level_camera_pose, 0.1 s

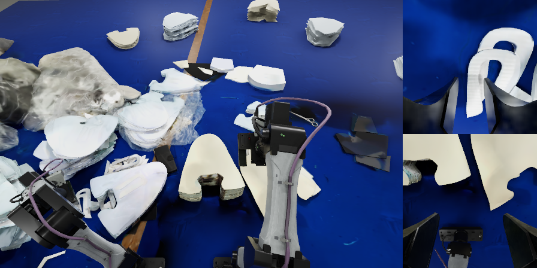R 177 560 322, 1 89 45, 100 0 0, 87. L -581 849 283, -18 94 29, 86 0 52, 34. Camera 873, -1 78 62, 100 1 0
R544640331501589545600500500087 L355712321482594529586500552034

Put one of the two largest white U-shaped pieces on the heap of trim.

L356715320485595528586499552035
